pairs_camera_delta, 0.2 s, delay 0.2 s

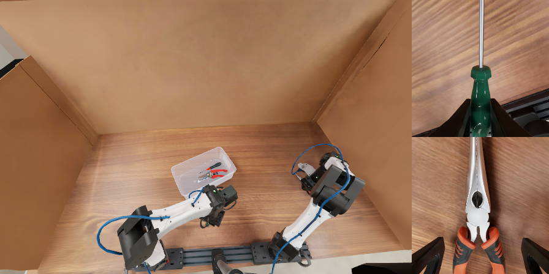R 557 262 897, 4 63 78, 89 -37 25, 71. L 18 363 736, -4 64 77, 89 36 -26, 19. Camera 900, -3 -62 -78

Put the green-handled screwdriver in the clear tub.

R: position x=-3 y=+8 z=+3 rotation rx=-0.7 ry=-0.5 rz=+0.5 grip=+1 | L: position x=-27 y=-82 z=-3 rotation rx=+4.8 ry=+7.5 rz=+8.1 grip=-19
